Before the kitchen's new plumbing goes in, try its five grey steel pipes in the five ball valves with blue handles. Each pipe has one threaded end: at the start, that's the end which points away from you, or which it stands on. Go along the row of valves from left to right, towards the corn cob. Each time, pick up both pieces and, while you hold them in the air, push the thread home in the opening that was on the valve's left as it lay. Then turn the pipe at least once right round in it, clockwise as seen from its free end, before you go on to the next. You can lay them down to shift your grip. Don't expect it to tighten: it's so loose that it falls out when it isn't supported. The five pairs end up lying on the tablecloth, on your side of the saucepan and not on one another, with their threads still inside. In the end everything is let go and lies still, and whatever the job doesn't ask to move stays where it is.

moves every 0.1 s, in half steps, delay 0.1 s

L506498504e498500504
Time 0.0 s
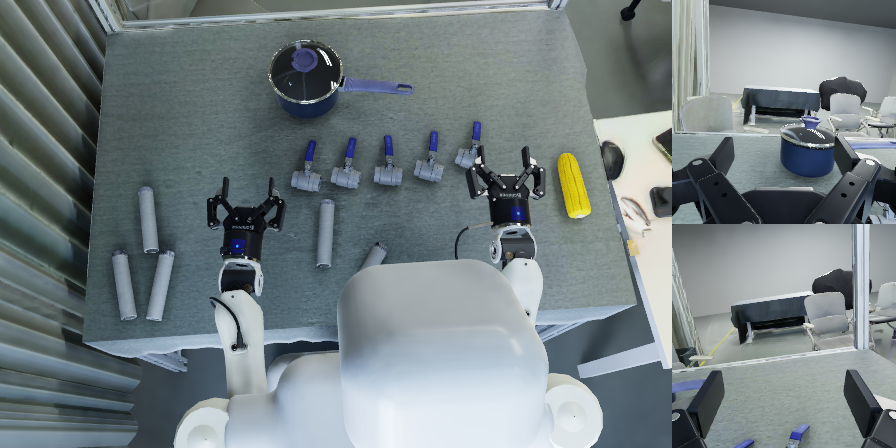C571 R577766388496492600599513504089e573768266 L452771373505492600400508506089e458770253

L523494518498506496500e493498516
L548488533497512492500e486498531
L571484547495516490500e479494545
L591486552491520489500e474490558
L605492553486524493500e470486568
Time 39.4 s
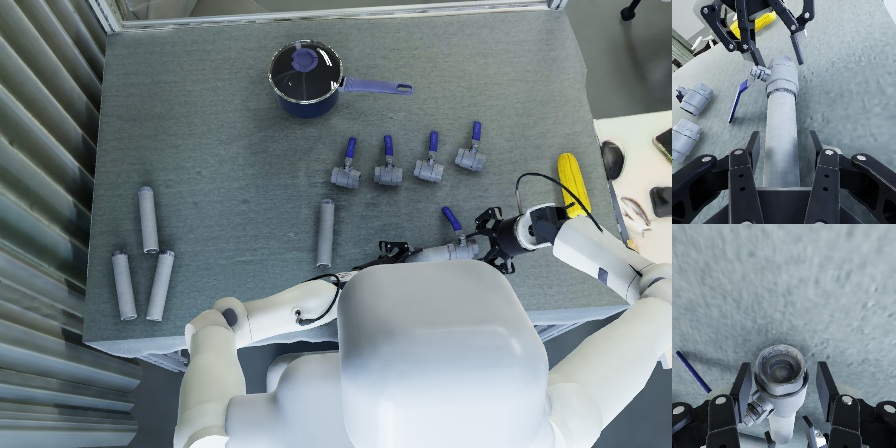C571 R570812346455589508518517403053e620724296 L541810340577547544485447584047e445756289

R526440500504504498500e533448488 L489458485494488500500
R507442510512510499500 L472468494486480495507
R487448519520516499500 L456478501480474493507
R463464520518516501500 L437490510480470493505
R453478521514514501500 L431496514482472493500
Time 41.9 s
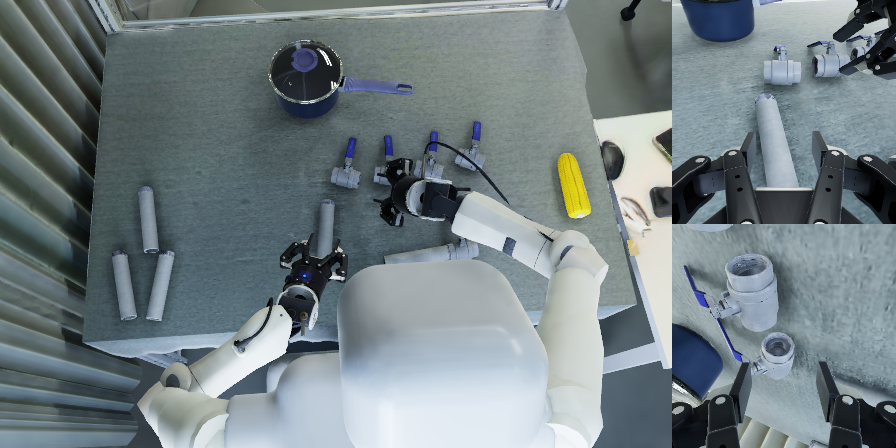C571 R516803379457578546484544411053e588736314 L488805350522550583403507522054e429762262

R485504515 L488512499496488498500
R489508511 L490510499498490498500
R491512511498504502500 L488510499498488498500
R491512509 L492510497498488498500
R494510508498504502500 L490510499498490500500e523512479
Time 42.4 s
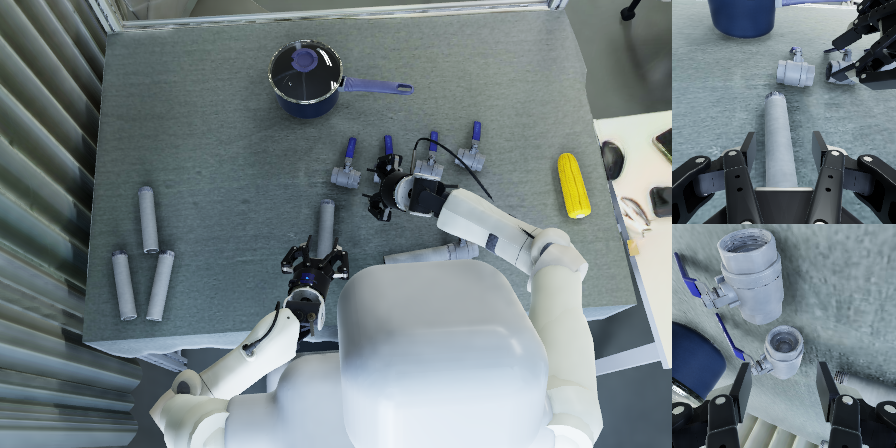C571 R512805382457577547481543412053e581737315 L487805350516550585401511512054e434765259

R494510508 L492510499498490500500e525512478
R494510508498504502500 L492512495498490498500
R494510506498504502500 L492510497498492498500
R496508504 L490510499498494500500
R500506502 L490508499
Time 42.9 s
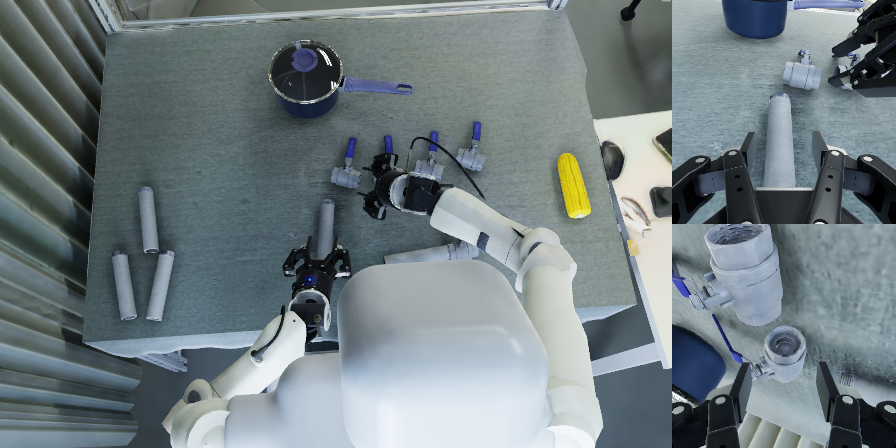C571 R510807383456577547479542412053e578738315 L487806350511549587401513506054e438766256

R504504502 L490508497e509504491
R504502500 L492508497e507502490
L494510498
L494506500
L496500502
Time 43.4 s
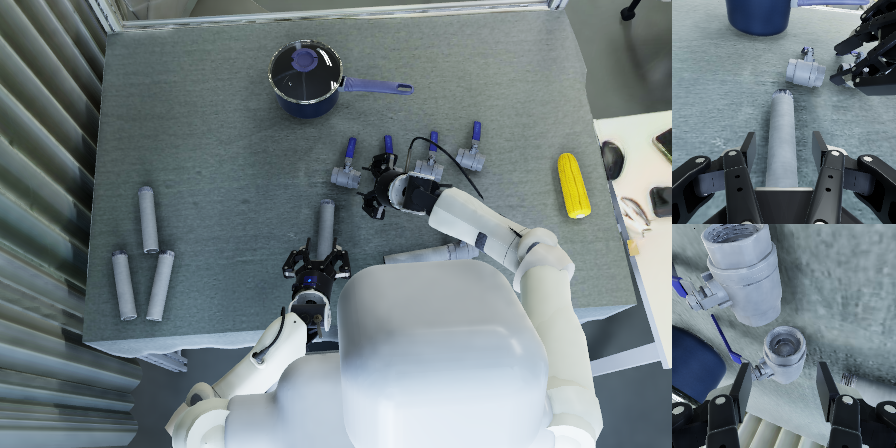C571 R510807384456577547479542412053e577738315 L487807349510550586401512505054e439767255

hold
hold
hold
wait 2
R493514510 L502518506
R487526515 L503530512
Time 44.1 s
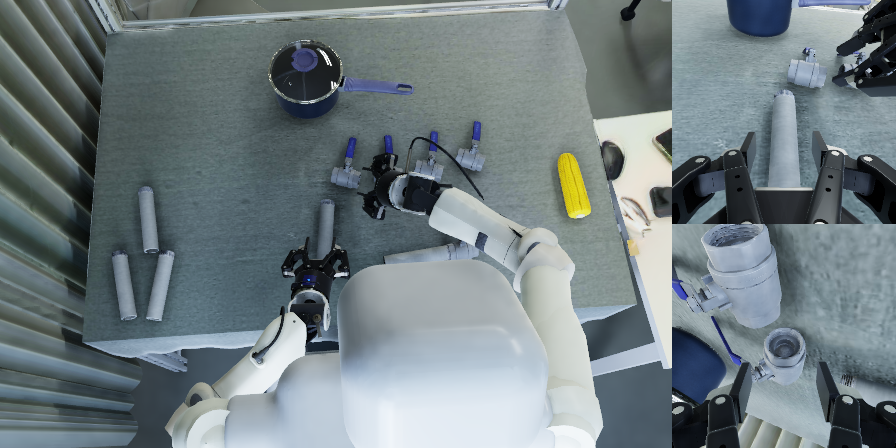C571 R510808384457577547478541412053e576738315 L486808350510550586401512505054e440767255

R483526515 L505530514
R489514509 L503514510
R492510507 L501510508
R491512509 L501512510
R490512507 L501512510
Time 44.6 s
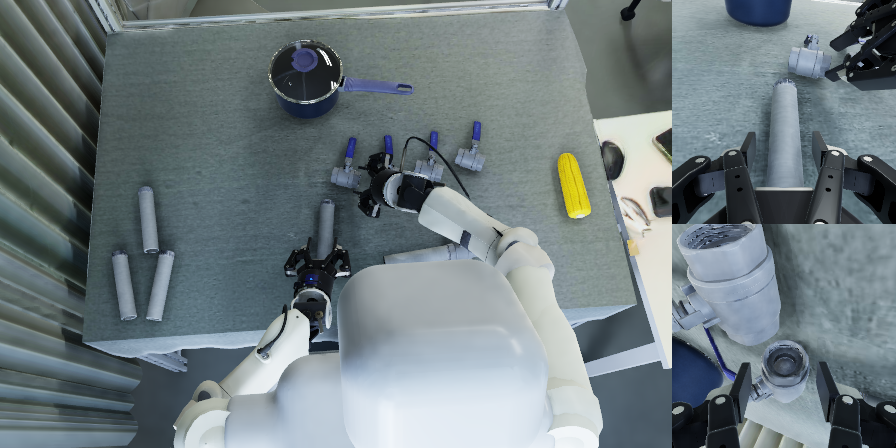C571 R507813387457577547478541412053e568739316 L487814352510550586401512505054e443768256

R492510507 L503510508
R494508506 L501508508
R494508506 L501508508
R494510508 L501510508
R494506506 L502508506
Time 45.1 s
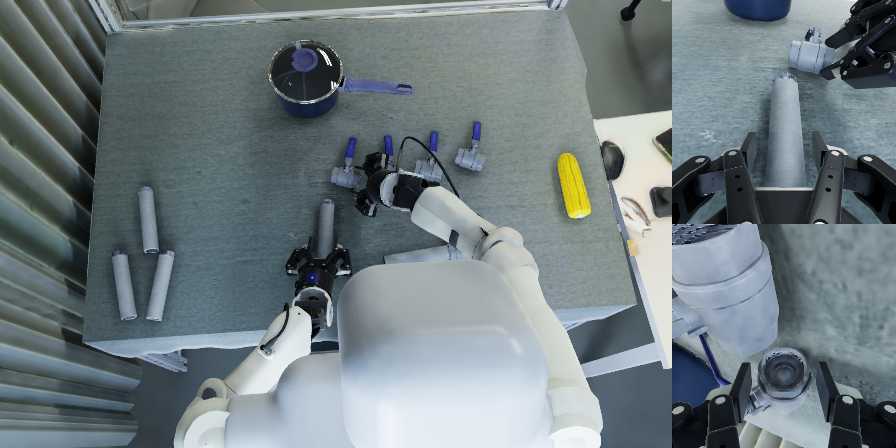C571 R506816389457577547478541412053e563739316 L488817353510550586401512505054e444768257

R496502502500500500460 L502502504500500500460
R500500502500500500460 L500498504500500500460
R500500502500500500460 L500496504500500500460
R500500500500500500460 L500498502500500500468
R500500500500500500460 L500498502500500500468
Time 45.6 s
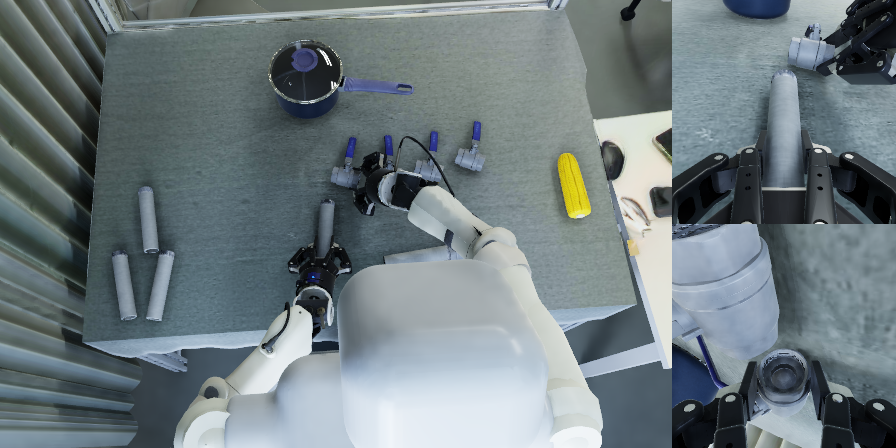C571 R505816389457577547478541412043e562739316 L488817353510550586401512505033e444768258

L500498502500500500468
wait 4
R502480498 L498470498
R504460496 L496442496
R504450498 L498446498507498490490
R504450500502498504490 L500464498509494481490
R500460502509490511490 L498484496508492470490
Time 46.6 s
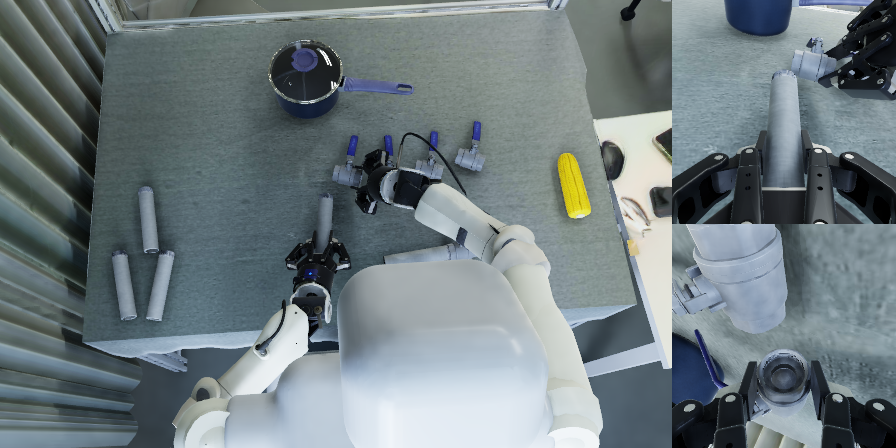C571 R506809387456577546478541411043e569738316 L487808353512547587402518503033e442767256

R500470504515484515490 L500490498510492463490
R500480500515484517490 L498496498508492462490
R500482498515484517490 L498498496506492462490
R500480498515484515490 L498494496508492462490
R502478498517484515490 L498494496509494460490
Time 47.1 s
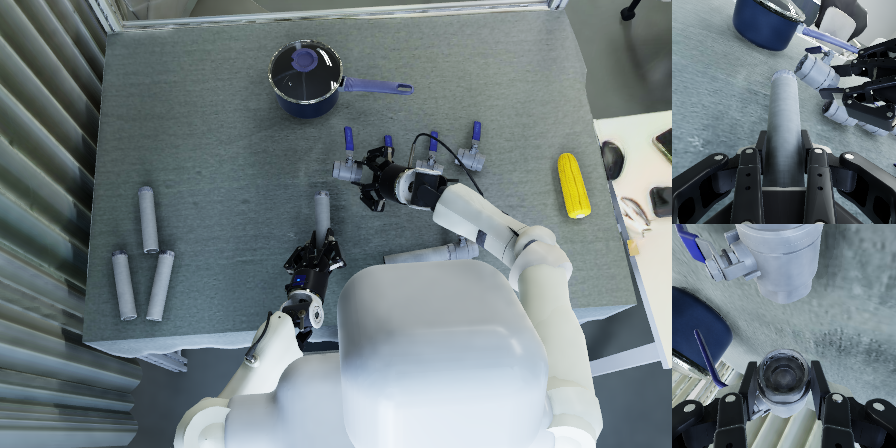C571 R506803387439563548485550415043e577738316 L488806353520534592414551500033e444768249

R500474498519486517490 L496494496505496460490
R500476498519486515490 L494492498504494462490
R498474496519486515490 L496488500504496462490
R500474498519488515490 L498488498505498460490
R504472498519488515490 L494486498505498460490
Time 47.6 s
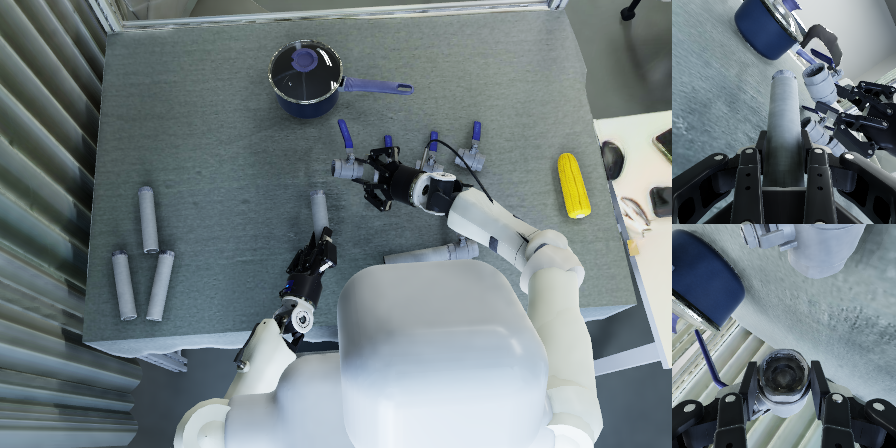C571 R505796387425545548488562423043e581738314 L488803353528521594438578501033e446769245

R502470496519488515490 L492486497503498460490
R502470496521490513490 L492484497503500460490
R502468496523490514490 L492484497501500460490
R502466494523490514490 L492482497500502462490
R502464494523492514490 L492480497500502462490e488498499
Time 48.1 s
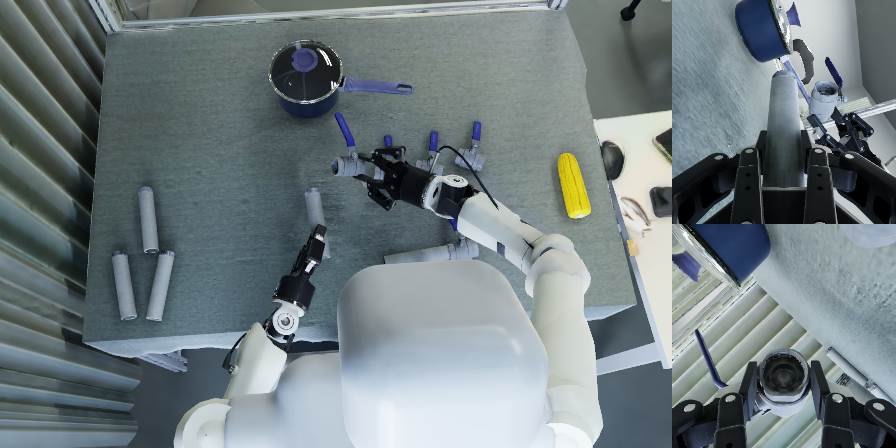C571 R505788385415525546486575435043e584739313 L487799353533508594471596502033e446769243

R503462492523492514490 L488478497499502460490e486498499
R503458492523492514490 L488474497500504462490
R503456492523494514490 L486470497500504462490
R501452492525494514490 L484472497496506462490
R503450488525494514490 L482468497496506462490
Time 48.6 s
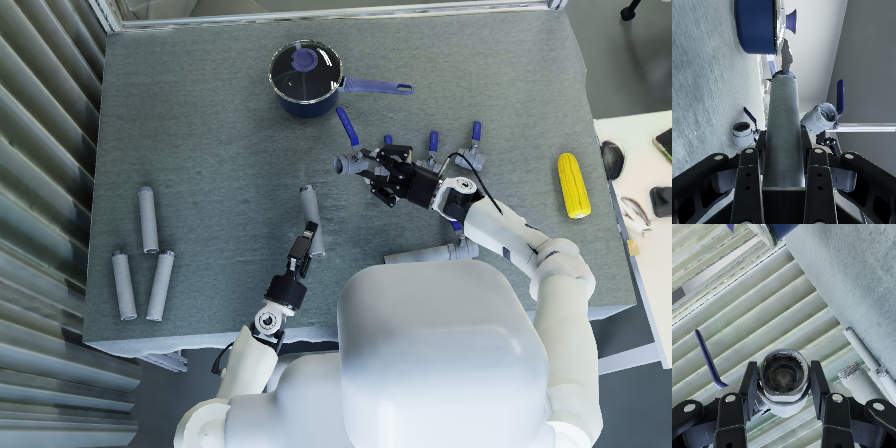C571 R506778383410505544481585452043e586740311 L484792352538498593507600499033e444768243

R503448488525496514490 L482466497498506462490
R505448488525498512490 L482464495496506462490
R505446486525498512490 L480462497496506462490
R507446486525498512490 L478460495496506464490
R505446486523498510490 L478460495494508464490
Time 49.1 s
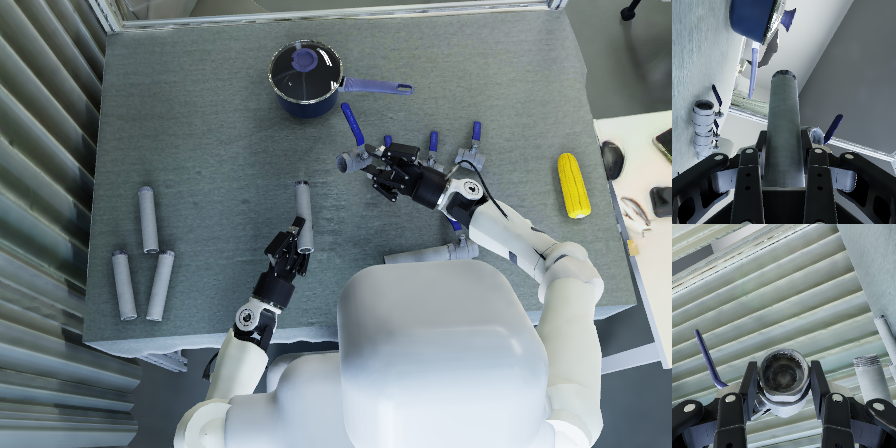C571 R507765380410487541474592472043e590740310 L480783351541488591542591494033e441767241

R507446488524500508490 L478456495494508464490
R509446489524500508490 L476454494492508463490
R511446489522500507490 L478450495492510463490
R511444489522500507490 L478450495492510463490
R513444491522502507490e515508485 L478448495492510463490
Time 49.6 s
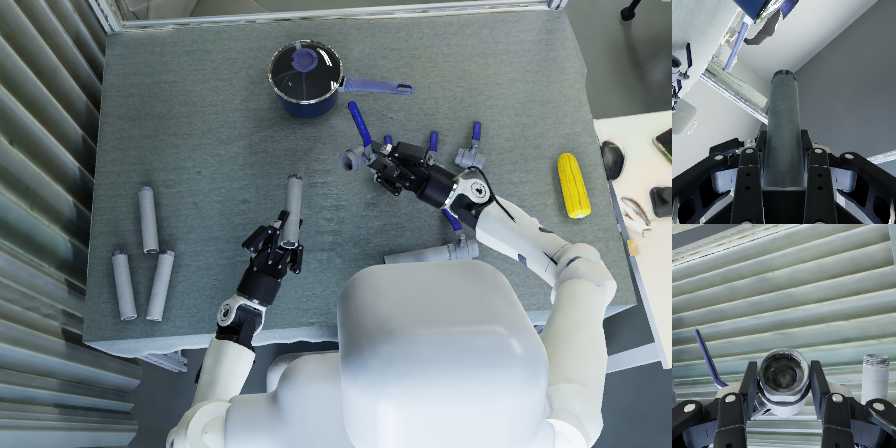C571 R509753377410474536469594490043e594739308 L475770350543481588569570482033e437766239

R515444491522504507490e513512483 L478446493492510463490
R517448491520504507490 L482444493492510465490
R517448491520502505490 L484444493490508465490
R519446491520504505490 L486442493488510465490
R519444491522504505490e513508483 L490440493490510465490
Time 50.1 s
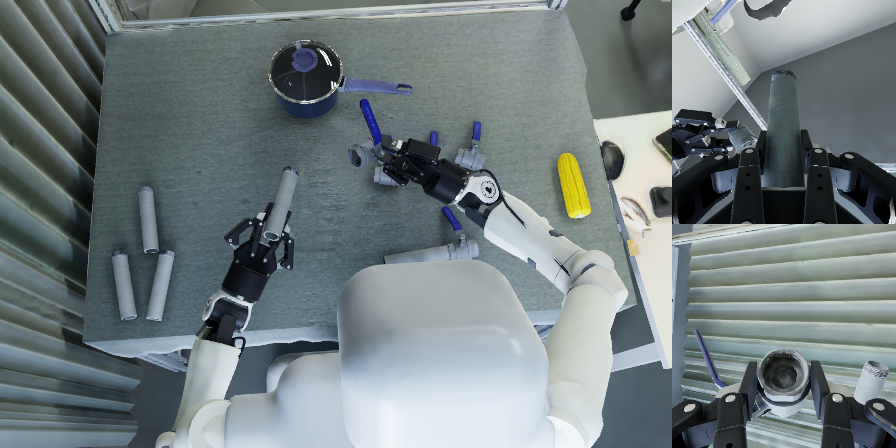C571 R513741374413464533465593508043e598739306 L471756349544475586586540468033e434765237

R521446491520504503490e511512481 L494440494490510465490
R522450493518504505490 L501440492488510463490
R524450494518504503490 L505438492488510465490
R525448492520504503490 L510438493488510465490
R524446494520504503490e509508485 L516440493488510465490
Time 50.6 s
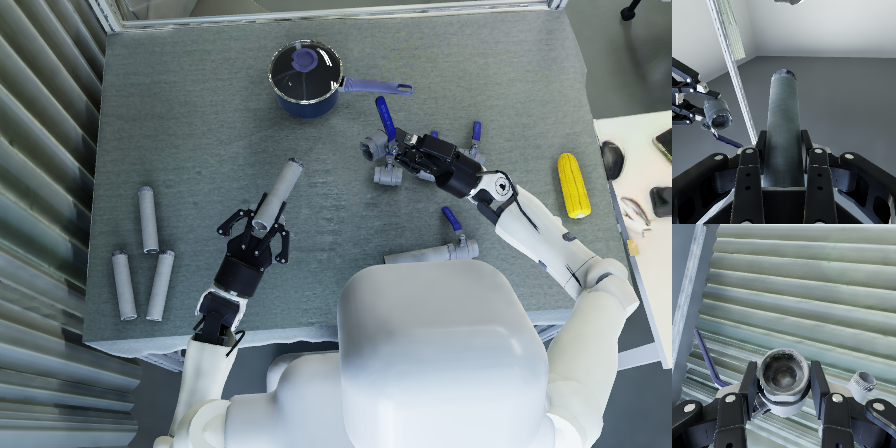C571 R519729372414458529464590525043e602739303 L472740347543472586590506457033e435765237

R524448494520504501490e505514482 L520438493488512465490
R526450494518506503490 L524438494486510463490
R528452494518506503490 L530438494486510463490
R530452496520506501490 L539440492488510465490
R528450496520506499490e505506490 L543442493488510465490
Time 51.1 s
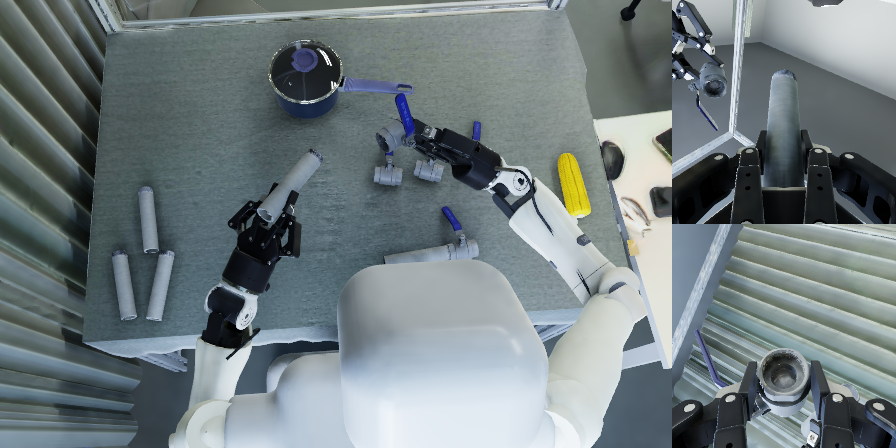C571 R525718371415453525466584541043e605739300 L479726346542470586582472450033e442767239

R530448494522506499490e501512488 L547446493486512463490
R530452494520506503490 L549446493486510463490
R529454492522508499490 L549450493484510465490
R529452492526508498490 L551452493484510463490e536506530
R525454492528508498490e494510496 L547456493486510463490e526504532
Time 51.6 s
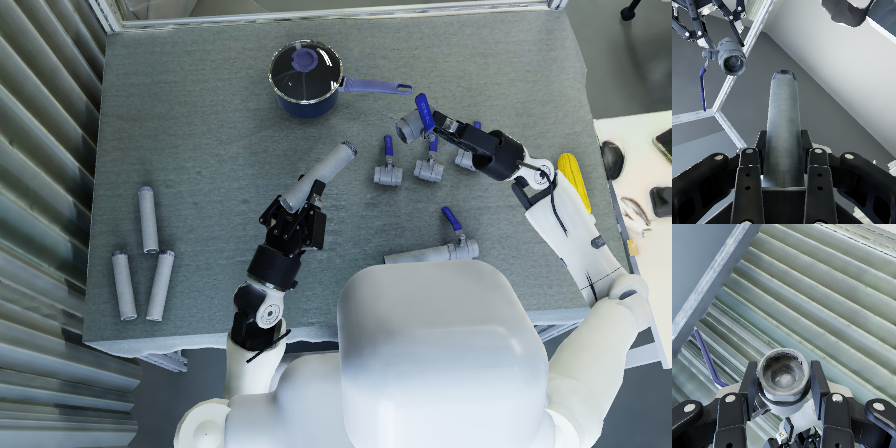C571 R533707369415451521471575559043e607739298 L490714345540471587563439451033e454770244

R510472495516506499490e488516495 L530472494495508480490e503500522
R508476493514506501490 L526476496491506479490
R503480488518506497490 L526480498488506475490
R503482492512504501490e490512497 L518480495495504484490e499500520
R497488492510502501490e480520497 L510488499495502488490e483500519
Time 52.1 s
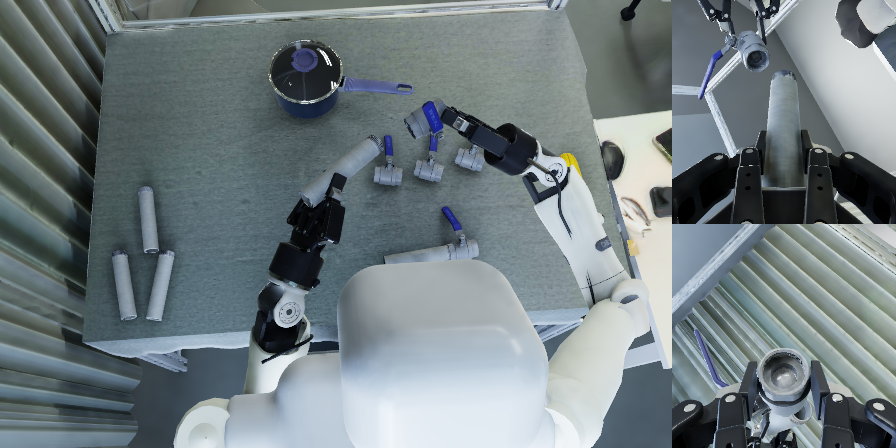C571 R535702368415451519477567571043e606741298 L497709344539471588546424454033e459770249

R495490492512504501490 L514488497495504486490
R497488492510504501490 L512486497495504486490
R498490494e488512497 L506492498497502492490e491500513
R497492492e482518495 L504494500497502490490e491500511
R496492494e488512497 L502496500498502494490e489500509
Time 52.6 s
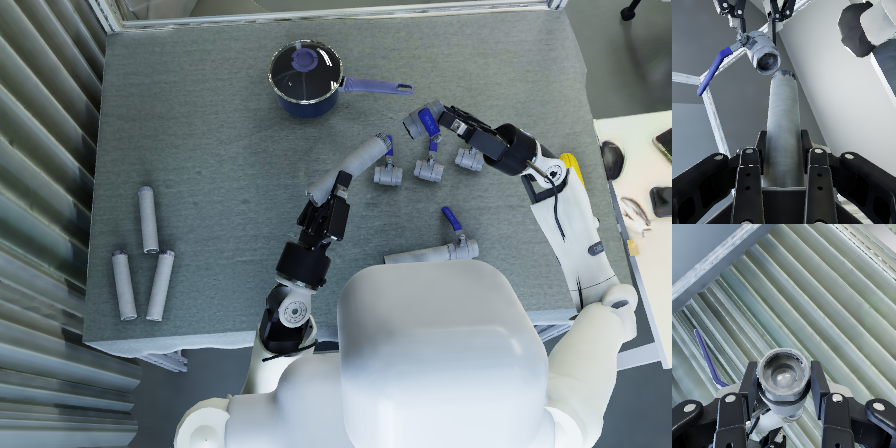C571 R533702367415451518480563575043e603744297 L499707344539472588538418457033e458770252

R493492492 L502494498495502488490
R494494494e492506499 L502494498497502492490e498500506
R493494492 L504494498495502488490
R496494494e490508497 L502496500497502492490e500500504
R494492494 L502494498497502490490
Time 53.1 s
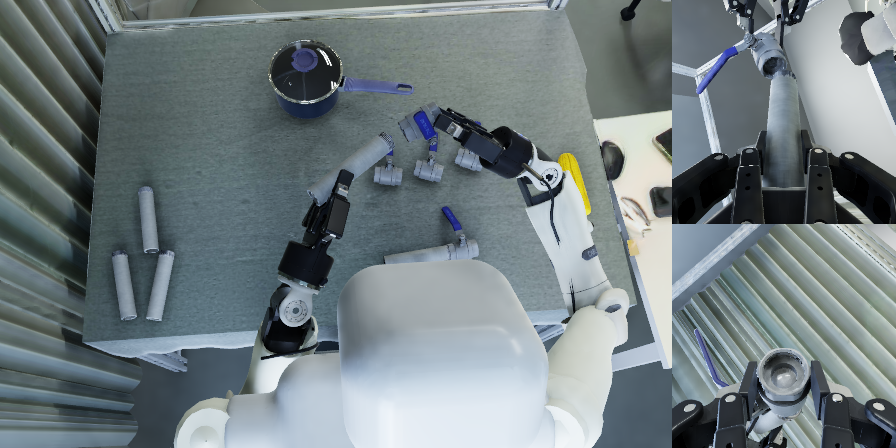C571 R532702366415451518480563575043e601746296 L500706344538473588529413460033e458770254

R496494494 L500496500498500494490
R498494496
R500494498
R500492498
R500492498
R500492498
R500494498
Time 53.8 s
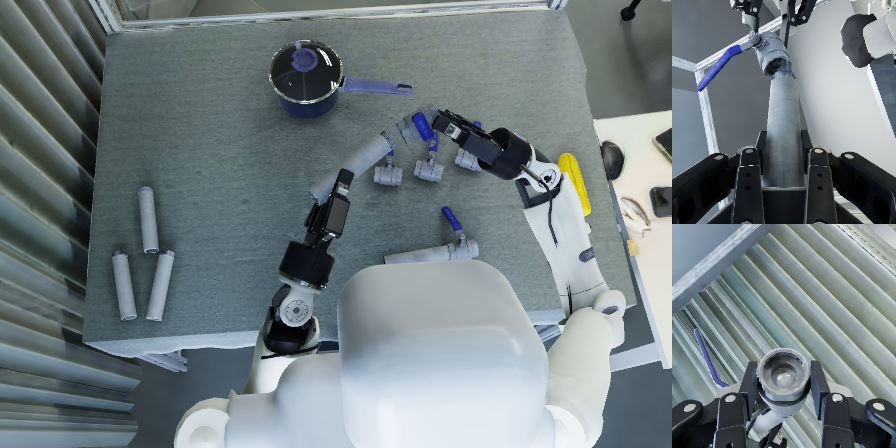C571 R531701365415451518479563575043e600747296 L500706344537472588527412461033e459770254

R500496498
hold
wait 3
Re500498502 Le488500505
R502498500 L512498503498502498490
Re496502500 L512496503e497498516
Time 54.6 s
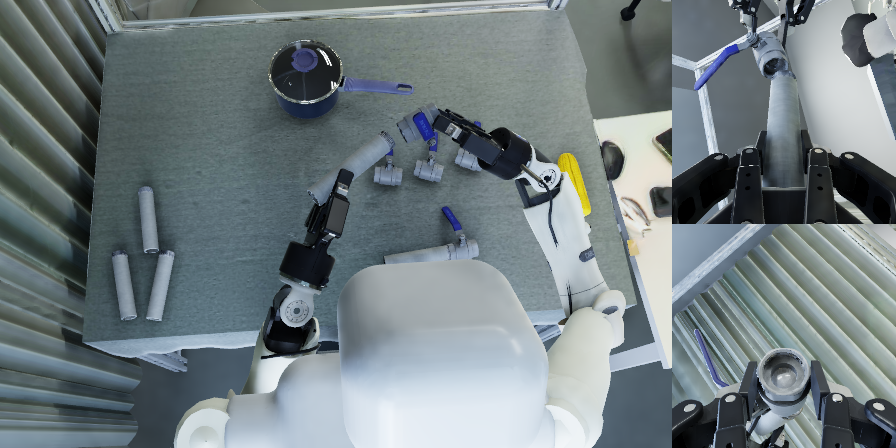C571 R531701365415450518479562575043e600747296 L500706344537473589527412461033e459770255

R502500500502500498490 L516492507498500494490
L515494509
Re488508499 L512496505e495498516
Re484512499 L508496505
R502504502e490508497 L506498502e493498512
